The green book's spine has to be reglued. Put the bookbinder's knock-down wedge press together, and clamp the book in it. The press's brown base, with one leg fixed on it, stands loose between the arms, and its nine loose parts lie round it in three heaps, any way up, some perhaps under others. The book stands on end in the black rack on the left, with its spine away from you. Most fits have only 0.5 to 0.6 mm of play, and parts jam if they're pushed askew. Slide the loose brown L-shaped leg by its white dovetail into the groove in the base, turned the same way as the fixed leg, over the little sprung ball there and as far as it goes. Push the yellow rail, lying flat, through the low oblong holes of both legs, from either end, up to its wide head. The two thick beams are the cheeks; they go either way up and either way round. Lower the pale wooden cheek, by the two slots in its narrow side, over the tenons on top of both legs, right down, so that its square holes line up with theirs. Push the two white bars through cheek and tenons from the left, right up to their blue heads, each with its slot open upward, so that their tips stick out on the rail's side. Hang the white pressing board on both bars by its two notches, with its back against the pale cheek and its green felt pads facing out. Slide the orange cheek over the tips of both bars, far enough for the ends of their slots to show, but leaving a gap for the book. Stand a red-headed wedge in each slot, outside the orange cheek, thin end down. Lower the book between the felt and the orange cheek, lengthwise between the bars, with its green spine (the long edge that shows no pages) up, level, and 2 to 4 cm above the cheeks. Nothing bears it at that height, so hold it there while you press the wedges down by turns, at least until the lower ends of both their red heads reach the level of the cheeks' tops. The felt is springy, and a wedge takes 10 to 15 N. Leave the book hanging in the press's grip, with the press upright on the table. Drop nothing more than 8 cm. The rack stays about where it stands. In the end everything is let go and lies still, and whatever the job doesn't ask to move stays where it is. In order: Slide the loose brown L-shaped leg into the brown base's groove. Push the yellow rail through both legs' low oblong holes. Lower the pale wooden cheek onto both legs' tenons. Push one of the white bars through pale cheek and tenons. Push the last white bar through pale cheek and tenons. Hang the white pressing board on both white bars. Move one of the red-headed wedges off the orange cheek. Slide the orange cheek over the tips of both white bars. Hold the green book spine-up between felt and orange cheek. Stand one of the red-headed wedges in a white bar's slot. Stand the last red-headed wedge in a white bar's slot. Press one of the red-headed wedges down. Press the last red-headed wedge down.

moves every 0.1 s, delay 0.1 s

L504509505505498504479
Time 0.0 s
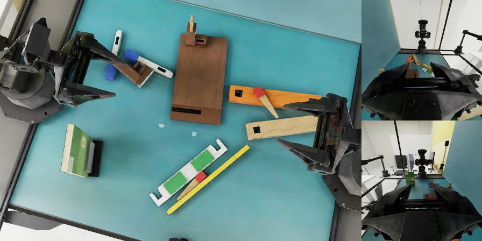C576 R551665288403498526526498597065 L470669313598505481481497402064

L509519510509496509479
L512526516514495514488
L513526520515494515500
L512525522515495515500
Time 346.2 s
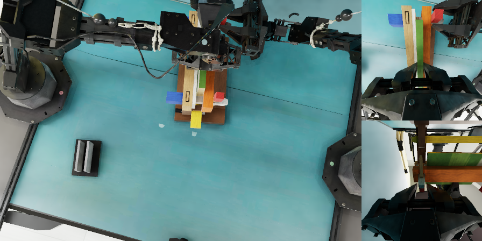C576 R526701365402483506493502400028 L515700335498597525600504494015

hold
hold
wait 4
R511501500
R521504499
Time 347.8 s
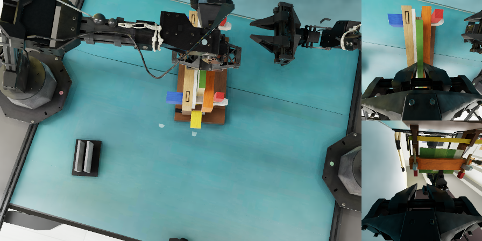C576 R546700358401485502498506400028 L515700335498597525600504494015

R508489466510490497500
R507490463511489496500
R506491461512487496500
R504494458512485496500
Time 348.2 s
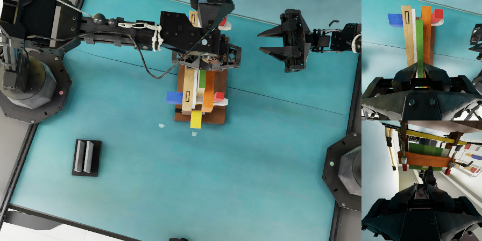C576 R550697349401488491507515401028 L515700335498597525600504494015

R502495467510488497500
R500498466510488496500
R499498461513485496500
R498498469509488497500
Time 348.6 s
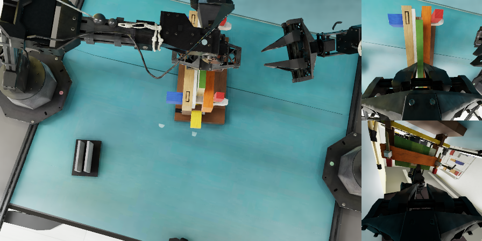C576 R552695336403495474523529407028 L515700335498597525600504494015

R498500468509487497500
R500501463512485497500
R500502458515482497500
R499503458515480497500
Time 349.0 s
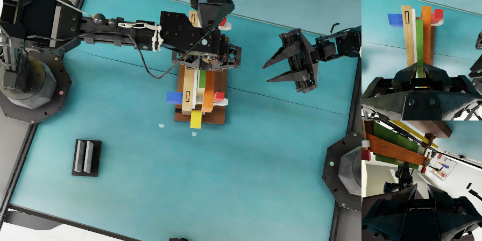C576 R552695325409503460538540417028 L515700335498597525600504494015

R501504460514480498500
R502505462515480498500
R504505464515480498500
R504505466515481499500
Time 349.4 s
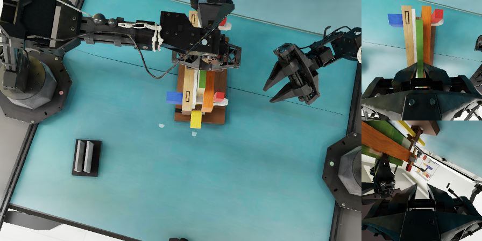C576 R553696313418512443554551433028 L515700335498597525600504494015

R505506467515481499500
R506507469515481499500
R507508472515480500500
R508508473515480500500
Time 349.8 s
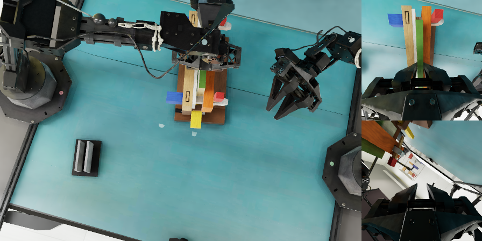C576 R556698301435526429568562460028 L515700335498597525600504494015

R508509476514480500500
R508507478515480501500
R508507481515480502500
R507506484515480503500
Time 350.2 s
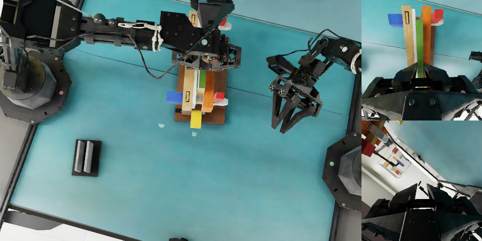C576 R559700292452537420573567487028 L515700335498597525600504494015

R508507486515480503500
R508506488515480503500
R507506490515480503500
R507506491514479503500
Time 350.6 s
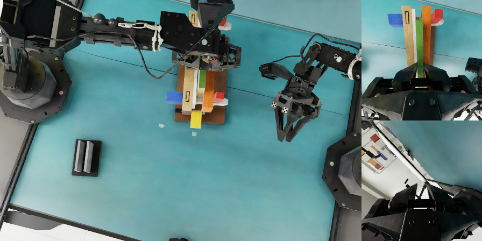C576 R563702287468547418571569512028 L515700335498597525600504494015

R506506493514479504500
R506505495514479505500
R506504496514479505500
R506504497514479504500
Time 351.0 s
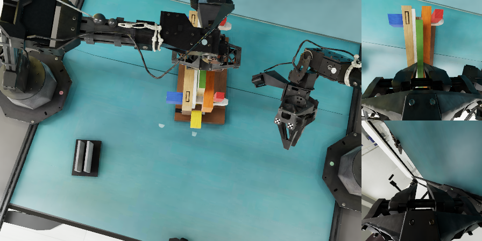C576 R567705283487560421561568542028 L515700335498597525600504494015

R504504499513479505500
R503504501513479505500
R503503502513479505500
R502502503513479505500
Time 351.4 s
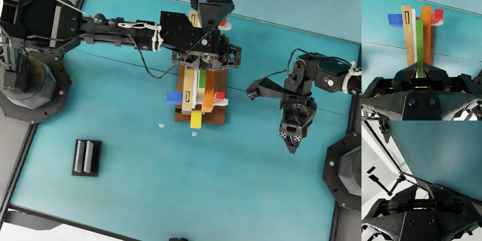C576 R570706281501569427547564561028 L515700335498597525600504494015

R501501504513478506500
R500501505512478506500
R499500506512479505500
R498500507512479505500
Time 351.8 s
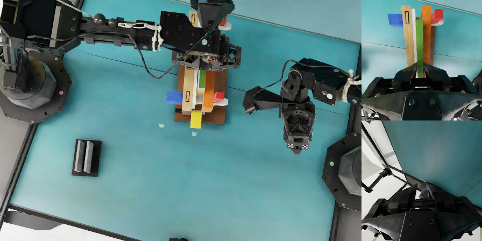C576 R572707282515579441523556580028 L515700335498597525600504494015

R496499508512478506500
R495498509512478506500
R493497510512478506500
R492496510512478506500
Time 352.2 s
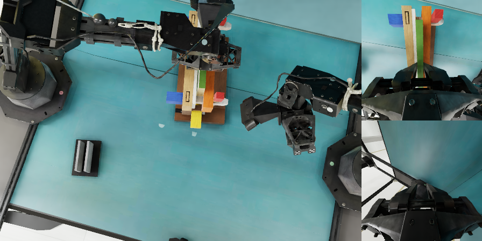C576 R573707284524587456498546589028 L515700335498597525600504494015

R490495511512478506500
R490494511512478506500
R488493512511479506500
R487492512511479506500
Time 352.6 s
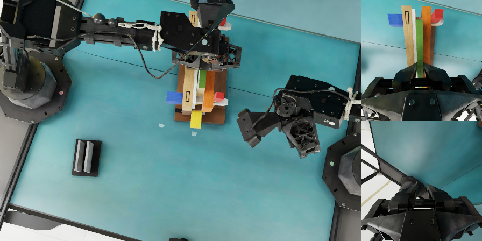C576 R573706287528592473472534590028 L515700335498597525600504494015

R484492512512478505500
R482491512512478506500
R481489513512478506500
R480488513511478506500
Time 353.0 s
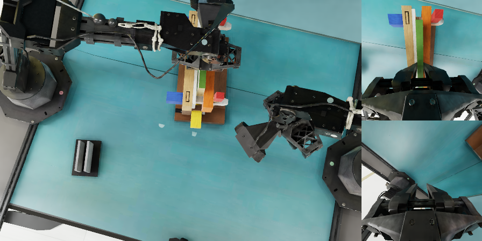C576 R570703291528596492449522583028 L515700335498597525600504494015

R478487512512478505500
R476486512512478505500
R474485512512478505500
R472483512512478506500
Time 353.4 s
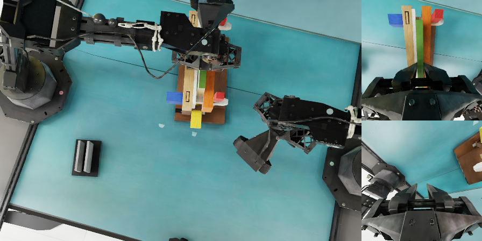C576 R565700295524597510428511569028 L515700335498597525600504494015

R470482512512478506500
R468481511512478506500
R466481511512479505500
R464480511513479505500
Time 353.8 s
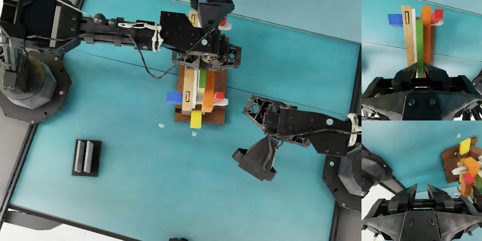C576 R557695299515595526413500549028 L515700335498597525600504494015

R459480513513479504500
R456481515513479504500
R466486511509486504500
R466490512508488503500
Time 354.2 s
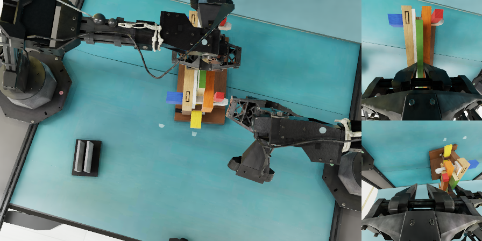C576 R546689303504591540404492526028 L515700335498597525600504494015

R463491515507489503500
R460492517508489503500
R471493512505493503500 L502500501
R477496513504495502500
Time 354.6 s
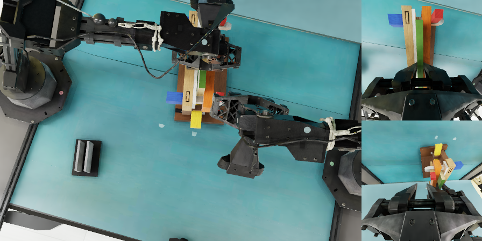C576 R537688307498589546402490515028 L515700335498597525600504494015

R479498514503497502500
R479498516503498502500
R481498514503498503500
R484498511503498503500
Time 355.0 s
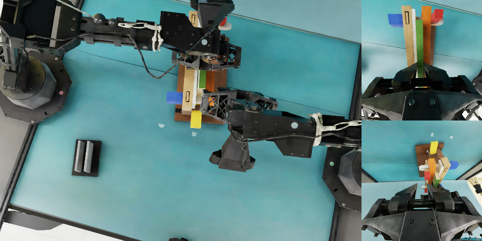C576 R532689311496588548401490510028 L515700335498597525600504494015

R487500508502499502500
R489502506
R491503505
R491504504502499503500
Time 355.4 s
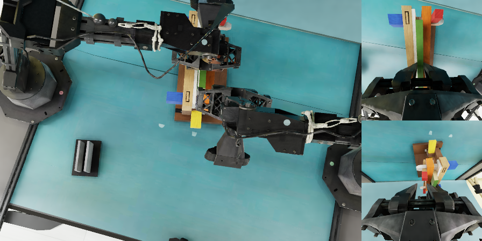C576 R530690313496587548401490510028 L515700335498597525600504494015

R492504504502499503500
R494503504
R496503503
R496500503
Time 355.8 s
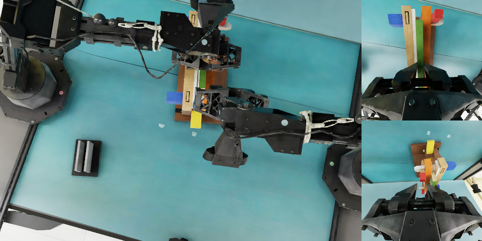C576 R528691313494587549401488508028 L515700335498597525600504494015

R496501503
R497500503
R497499503
R498500502
R498500502
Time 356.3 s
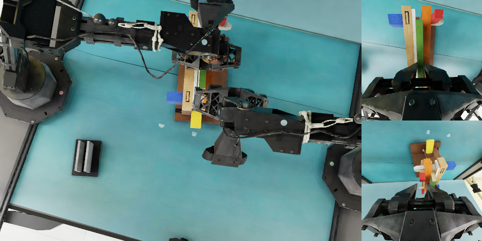C576 R528692314493587549401488508028 L515700335498597525600504494015

R498499501
hold
hold
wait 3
R499499500500500500472
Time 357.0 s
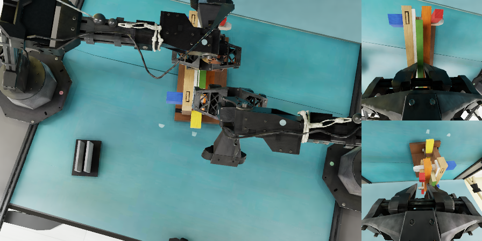C576 R527692314493586550401488508028 L515700335498597525600504494015

R499499500500500500472
R499499499500500500485
hold
hold
